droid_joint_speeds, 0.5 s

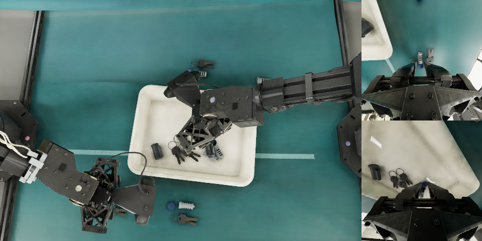R joints -3 24 12 1 57 50, 23 -58 20, 0 -5 -100, 59 -80 4, 19. L joints -24 9 36 0 46 -17, -129 179 20, 0 2 -100, -99 13 0, 23. Camera -179 -3 797, 29 2 -96, 2 -100 -2

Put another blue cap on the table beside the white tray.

[0.37, -0.44, 0.28, 0.00, 0.16, -0.21, 0.80, 0.01, -0.04, -0.02, 0.00, 0.06, 0.04, 0.63]
